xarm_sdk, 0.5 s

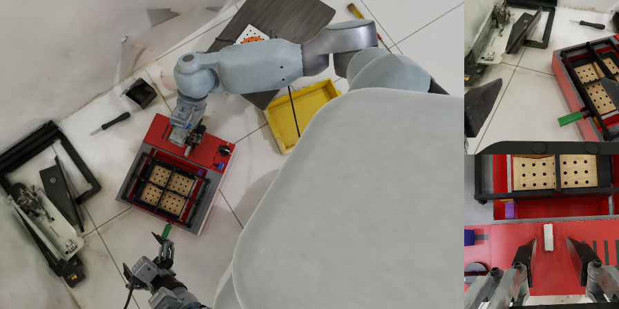R 356 -98 122, -6 39 -92, 99 17 1, 35. L 294 200 228, 79 -15 -59, -17 -99 3, 101. Camera 113 39 1200, 11 -17 -98, -85 -53 0
right.set_servo_cartesian([356.0, -98.3, 122.2, 179.6, -23.3, 99.7])
right.set_gripper_position(293)
left.set_servo_cartesian([294.0, 199.6, 227.6, 177.4, -53.9, -7.5])
left.set_gripper_position(850)

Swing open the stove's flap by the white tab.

right.set_servo_cartesian([352.3, -89.2, 99.4, 180.4, -23.1, 99.2])
right.set_gripper_position(7)
